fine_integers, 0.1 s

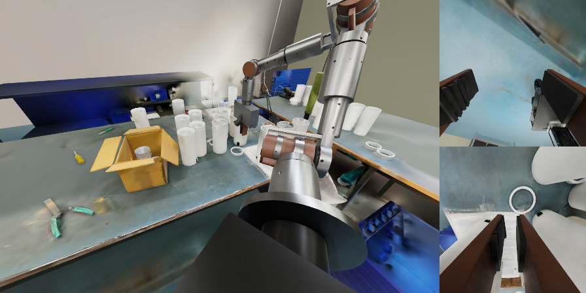R 400 -665 145, 1 -3 -100, 86 -51 2, 11. L 579 454 -47, 2 1 -100, 0 -100 -1, 72. Base. Head -54 34. Camera 116 -59 514, 47 -67 -57, -82 -58 0
39963,-66462,14529,27063,15384,-76,1136,57910,45406,-4737,-31311,21,-284,7194,0,0,0,-9511,5999

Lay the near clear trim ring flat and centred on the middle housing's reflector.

40289,-66106,6968,27091,15471,-38,1172,57931,45409,-4725,-31311,26,-304,7194,-2,-2,1,-9490,5998
